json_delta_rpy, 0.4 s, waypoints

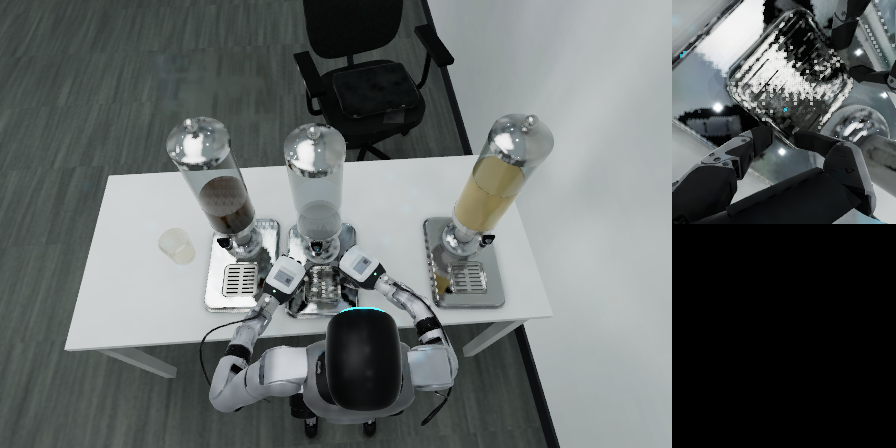R 305 30 54, 13 43 -89, 64 65 41, 19, tips 11 115 167, 7 154 174, -1 112 104, -22 117 102, -41 127 102. L 303 130 54, 27 -41 -87, 78 -43 45, 19, tips 13 115 161, 20 156 174, 17 112 102, 38 117 97, 57 126 94. Camera -125 38 1145, 48 0 -87, -1 -100 0

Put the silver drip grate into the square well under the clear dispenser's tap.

{"right": {"position": {"x": -4.4, "y": 10.1, "z": 7.9}, "rotation": {"roll": 1.5, "pitch": -0.5, "yaw": 1.5}, "grip": 0.17, "thumb": {"thumb_x": 0.0, "thumb_y": -0.4, "thumb_z": 0.1}, "index": {"index_x": 0.0, "index_y": 0.3, "index_z": 0.1}}, "left": {"position": {"x": 0.2, "y": -1.9, "z": 1.0}, "rotation": {"roll": -0.4, "pitch": -0.3, "yaw": -0.6}, "grip": 0.17, "thumb": {"thumb_x": 0.0, "thumb_y": -0.5, "thumb_z": 0.2}, "index": {"index_x": 0.0, "index_y": 0.4, "index_z": 0.1}}}
